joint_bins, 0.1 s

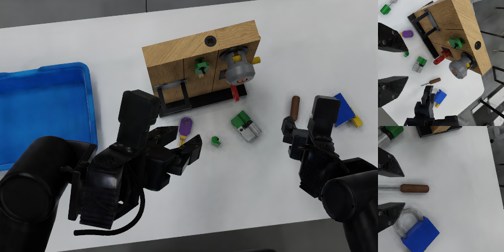R joints 1 -13 8 -95 -40 46 -33, 453 -256 77, 55 -13 -83, -26 -97 -2, 41. L joints -22 25 -18 -119 112 80 66, 396 28 343, 39 -49 -78, -51 -82 26, 40. Camera 233 38 1178, 22 -2 -98, -11 -99 0

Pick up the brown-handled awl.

125 129 128 132 127 131 126 100 123 130 123 131 134 125 131 98
